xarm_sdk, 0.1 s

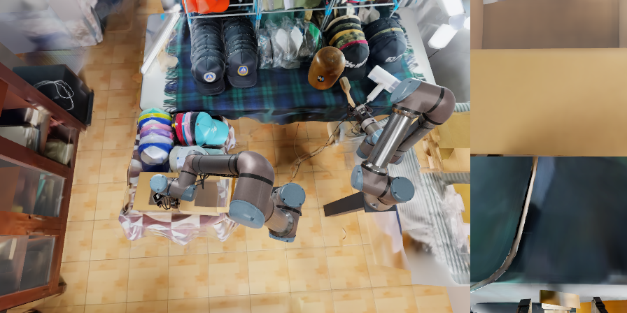R 545 -213 114, 90 10 -42, -11 99 0, 51. L 59 808 96, -1 -7 -100, -100 9 0, 87. Camera -180 516 1456, 31 -1 -95, -5 -100 0
right.set_servo_cartesian([544.6, -212.7, 113.7, 179.3, 65.2, -174.2])
right.set_gripper_position(495)
left.set_servo_cartesian([58.8, 808.0, 96.0, 179.9, -4.2, -95.4])
left.set_gripper_position(843)

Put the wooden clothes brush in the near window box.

right.set_servo_cartesian([545.6, -211.8, 109.7, 179.4, 65.1, -174.1])
right.set_gripper_position(496)
left.set_servo_cartesian([59.0, 808.1, 96.0, 179.9, -4.3, -95.3])
left.set_gripper_position(850)
